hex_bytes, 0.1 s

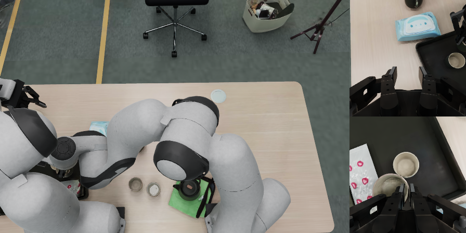R -420 1054 243, -33 94 9, 19 -3 98, 8. L -510 943 421, 47 88 -2, -15 6 -99, 38. Camera 1151, 1 92 39, 100 -1 0

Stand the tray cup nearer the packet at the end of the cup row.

8007FB804800800800FFF8008008008008008008C8
